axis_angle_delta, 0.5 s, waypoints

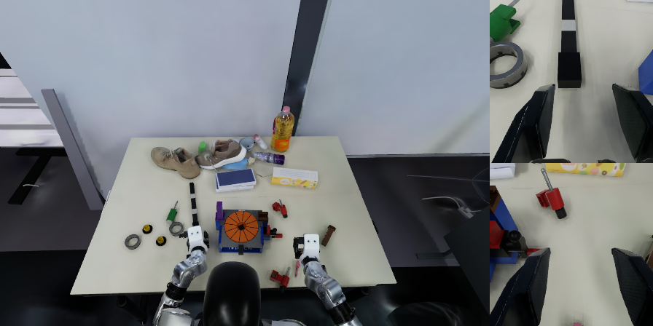R 316 -224 129, 89 9 -45, 10 -100 0, 47. L 344 165 55, 85 21 -48, 26 -96 4, 45. Camera -84 -17 987, 66 2 -75, 7 -100 3

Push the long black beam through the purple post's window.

right gripper: 4.8
left position: -0.1 1.0 -2.3; rotation: 0.17 0.96 0.22 4.3; gripper: 4.5
